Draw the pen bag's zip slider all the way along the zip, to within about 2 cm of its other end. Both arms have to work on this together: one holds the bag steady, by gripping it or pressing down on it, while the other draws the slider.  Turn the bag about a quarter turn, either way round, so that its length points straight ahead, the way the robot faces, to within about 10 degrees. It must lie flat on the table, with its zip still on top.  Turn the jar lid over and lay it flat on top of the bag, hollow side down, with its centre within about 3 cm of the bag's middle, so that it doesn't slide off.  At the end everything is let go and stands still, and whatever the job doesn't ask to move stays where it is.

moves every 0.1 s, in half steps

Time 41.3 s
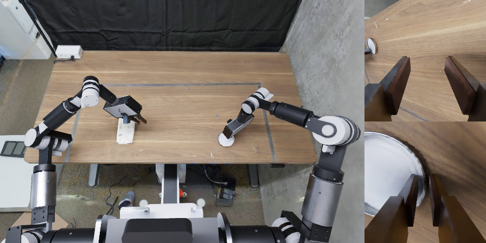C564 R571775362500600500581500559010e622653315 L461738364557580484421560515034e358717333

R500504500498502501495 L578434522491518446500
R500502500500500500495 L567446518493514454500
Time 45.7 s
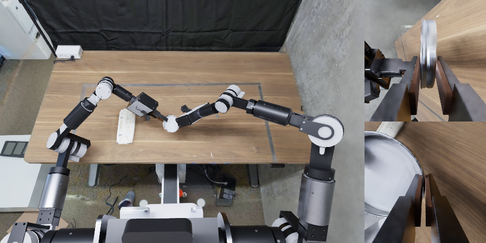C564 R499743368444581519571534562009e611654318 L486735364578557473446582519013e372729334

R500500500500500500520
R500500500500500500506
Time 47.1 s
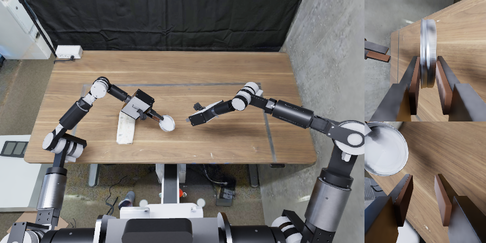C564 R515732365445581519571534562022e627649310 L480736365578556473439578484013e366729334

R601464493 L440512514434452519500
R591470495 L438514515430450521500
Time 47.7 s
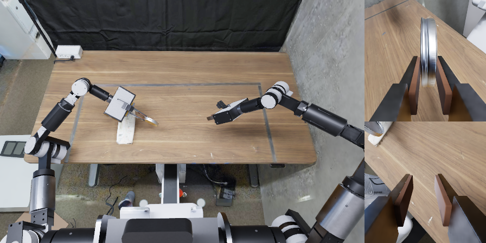C564 R536726363444581519571534562022e645650301 L459740370581553474462513408013e348730329

L436522516427450520500
Re504508505 L437526513427452520500
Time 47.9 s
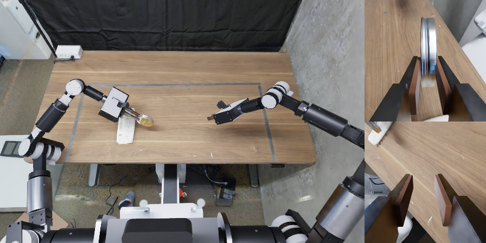C564 R536726363444581519571534562022e645650301 L454742371581552475476490403013e344730328

Re505510506 L438530515427452518500
L436532516425452519500
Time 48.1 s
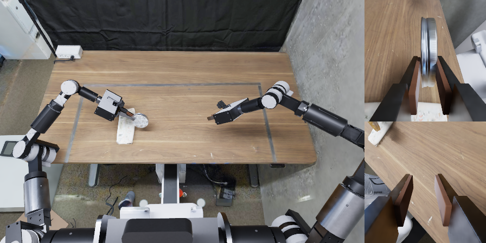C564 R536726363444581519571534562022e646651301 L445746373582551475502454411013e338730325

L435534514427452518500
L435534514427452518500
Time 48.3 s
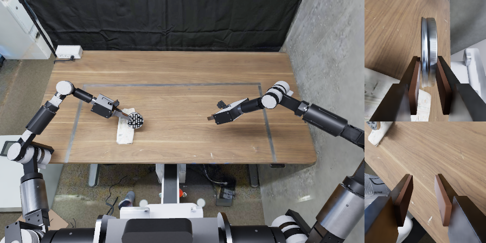C564 R536726363444581519571534562022e646651301 L438750374583550476521431431014e333730322

L436534516425454519500
L444530514435458517500
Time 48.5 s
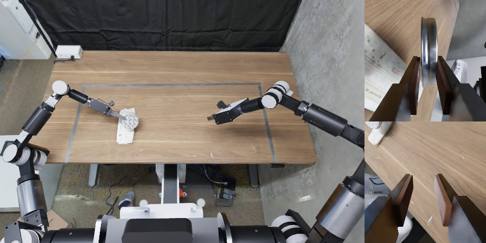C564 R536726363444581519571534562022e646651302 L432753376584549477537417458014e330730321

L452524510444464514500
L466518508461476508500
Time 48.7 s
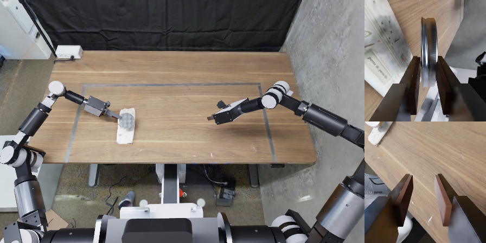C564 R536726363444581519571534562022e646651302 L428755377584549478544413477014e327730319

L480512505478484504500
L490506503488492503500
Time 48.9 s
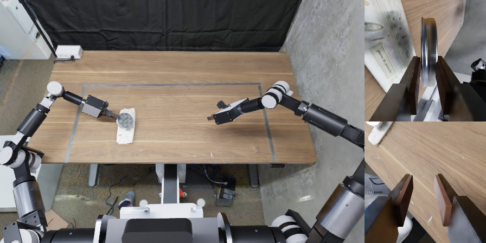C564 R536726363444581519571534562022e646651302 L425757377585548479546412487014e326730318

hold
hold
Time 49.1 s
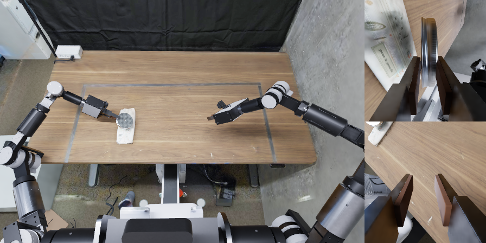C564 R536726363444581519571534562022e646651302 L425757377585548479547412488014e326730318

hold
L500504500
L500510500
L500516500
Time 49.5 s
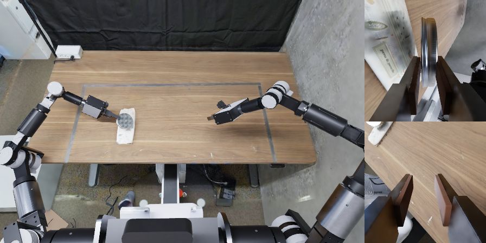C564 R536726363444581519571534562022e646651302 L425758377585548478547412489014e326730318

L501520502
L501518502
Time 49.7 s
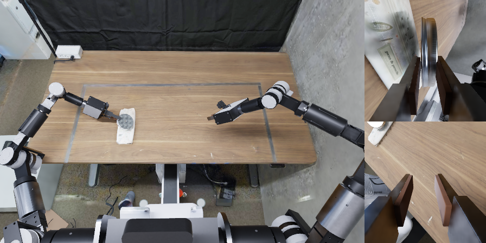C564 R536726363444581519571534562022e646651302 L425760378585548478547412489014e326732318

L500516500
L500510500
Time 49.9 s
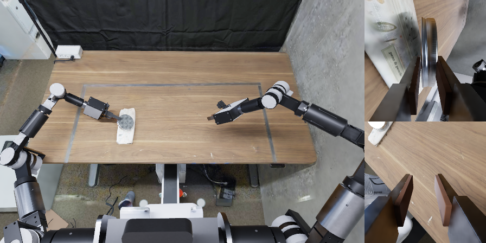C564 R536726363444581519571534562022e646651302 L425762378585548478547412489014e326732318

L500506500
hold
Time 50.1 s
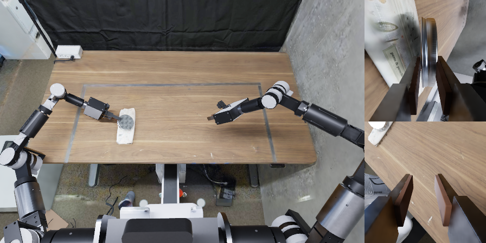C564 R536726363444581519571534562022e646651302 L425762378585548478547412489014e326733318

hold
hold
hold
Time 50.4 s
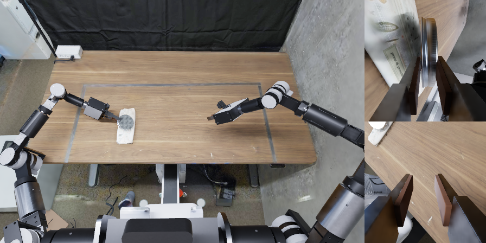C564 R536726363444581519571534562022e646651302 L425762378585548478547412489014e326733318

L500500500502500499514
hold
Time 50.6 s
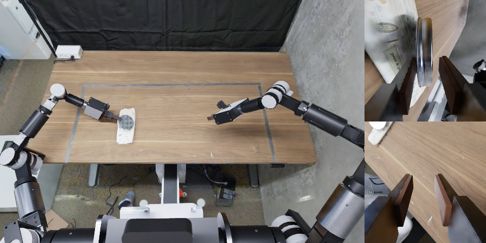C564 R536726363444581519571534562022e646651302 L425762378585548479547412488025e326733318

L499500498500502500513
L497500499500500500508
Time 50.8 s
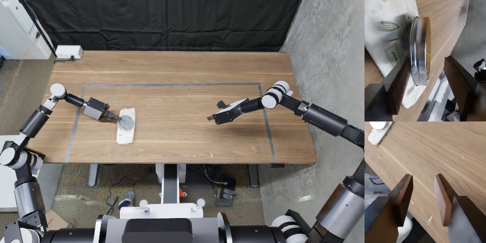C564 R536726363444581519571534562022e646651302 L425763377585548478547412488033e327733318

L498500501500500500520
L498500501500500500518
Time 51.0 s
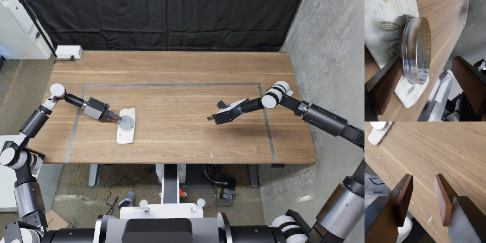C564 R536726363444581519571534562022e646651302 L425763378585548478547412488050e326733318

L496500502500500500507
L492500502
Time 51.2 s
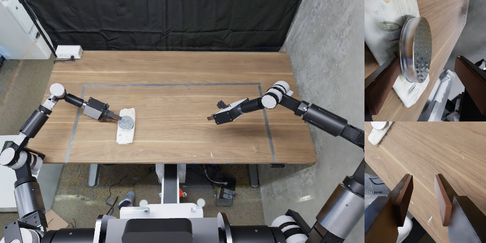C564 R536726363444581519571534562022e646651302 L424763378585548478547412488054e326733318

L487500504
L480500505
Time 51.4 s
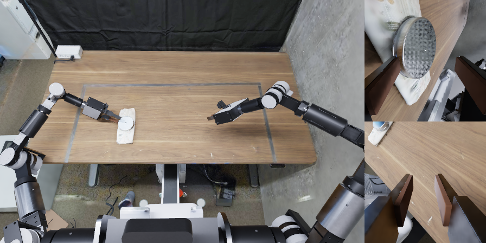C564 R536726363444581519571534562022e646651302 L423763378585548478547412488055e326733318

L472494507
L469490509
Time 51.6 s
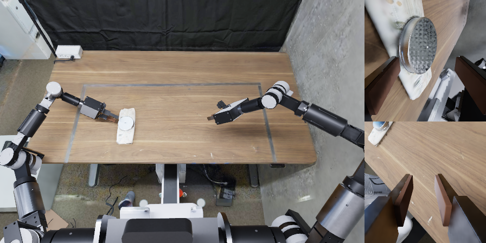C564 R536726363444581519571534562022e646651302 L419762379585548478547412488055e326732318

L463470511
L459450511
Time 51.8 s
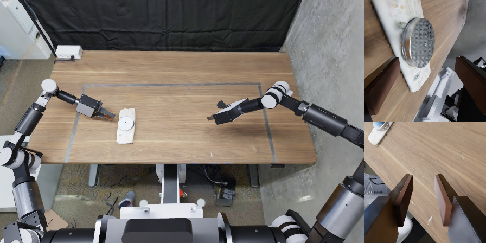C564 R536726363444581519571534562022e646651302 L415758380585548478547412488055e325730318

L461432512
L465418510
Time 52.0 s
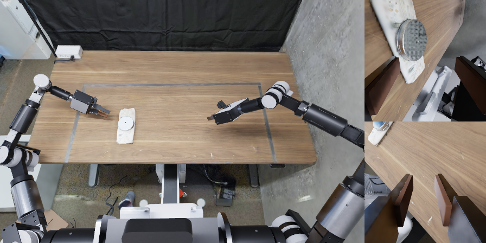C564 R536726363444581519571534562022e646651302 L411750381585548478547412488055e325726318

L477438507
L485460505
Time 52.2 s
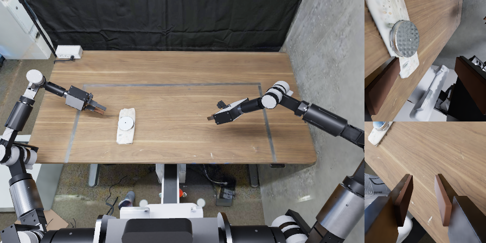C564 R536726363444581519571534562022e646651302 L409744381585548478547412488055e325723318

L493480504
L499496503
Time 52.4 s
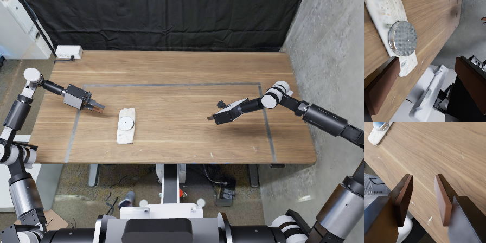C564 R536726363444581519571534562022e646651302 L408742382585548478547412488055e325722319

hold
hold
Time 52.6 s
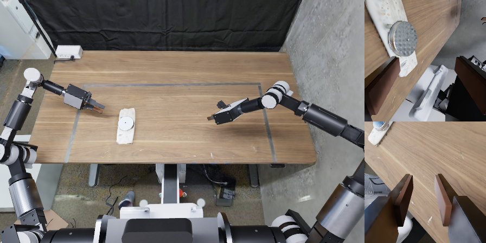C564 R536726363444581519571534562022e646651302 L408742382585548478547412488055e325722319

hold
hold
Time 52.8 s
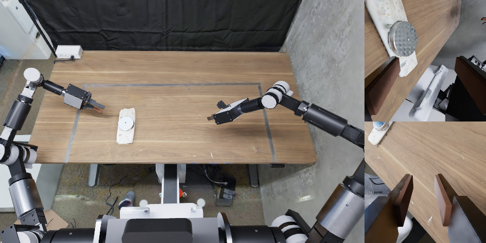C564 R536726363444581519571534562022e646651302 L408743382585548478547412488055e325722319

hold
hold
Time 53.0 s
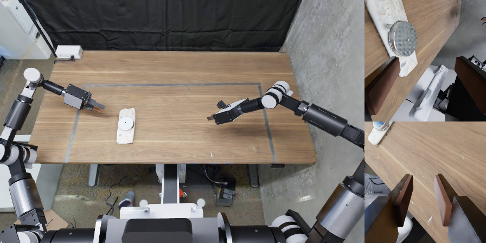C564 R536726363444581519571534562022e646651302 L408743382585548478547412488055e325722319

hold
hold
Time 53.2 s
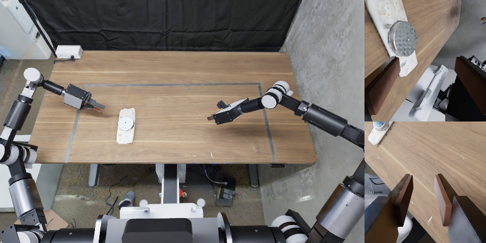C564 R536726363444581519571534562022e646651302 L408743382585548478547412488055e325722319

hold
hold
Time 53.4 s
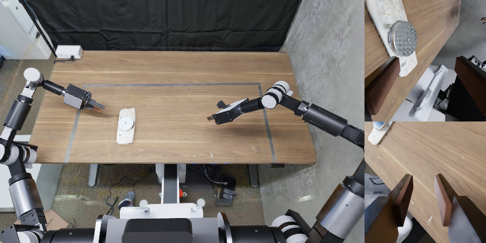C564 R536726363444581519571534562022e646651302 L408743382585548478547412488055e325722319

hold
hold
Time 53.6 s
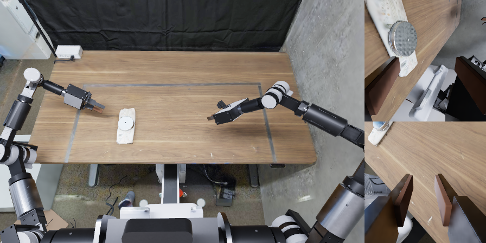C564 R536726363444581519571534562022e646651302 L408743382585548478547412488055e325722319

done
